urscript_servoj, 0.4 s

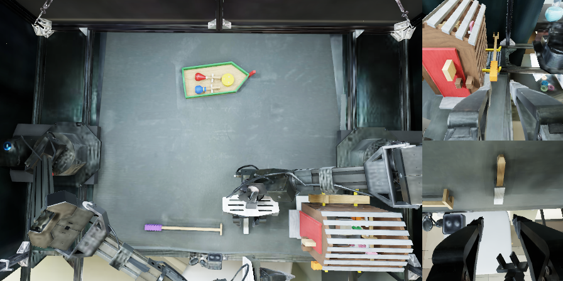R joints 8 19 23 49 52 67, -196 -92 58, -61 1 -79, 0 -100 -1, 35. L joints -35 41 -30 -101 -40 91, -288 -176 229, 7 -96 -26, -100 -7 2, 23. Camera -6 -1 870, 7 2 -100, 2 -100 -2
servoj([0.1453, 0.3294, 0.3957, 0.8601, 0.9080, 1.1610]) # right
rq_move(111) # right
servoj([-0.6092, 0.7223, -0.5226, -1.7654, -0.6901, 1.5855]) # left
rq_move(162) # left

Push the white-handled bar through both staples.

servoj([0.1721, 0.3885, 0.3934, 0.9085, 0.8769, 1.1171]) # right
rq_move(106) # right
servoj([-0.7157, 0.5869, -0.4678, -1.9024, -0.9112, 1.6652]) # left
rq_move(164) # left
